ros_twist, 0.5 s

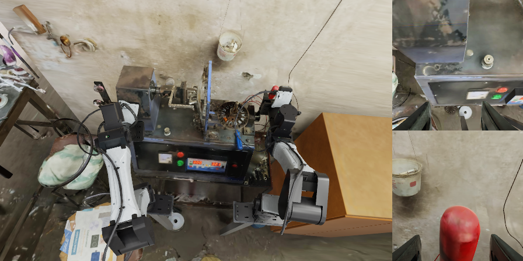R 427 -243 576, 100 0 -9, 0 -100 1, 59. L 239 280 546, 63 0 -78, 0 -100 0, 43. Camera -150 33 1266, 48 2 -88, 8 -100 2

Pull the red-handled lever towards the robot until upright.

right_twist: {linear: {x: -0.079, y: 0.000, z: 0.005}, angular: {x: 0.00, y: 0.01, z: 0.00}}
right_gripper: {position: 0.060}
left_twist: {linear: {x: 0.000, y: 0.000, z: 0.000}, angular: {x: 0.00, y: 0.00, z: 0.00}}
left_gripper: {position: 0.043}
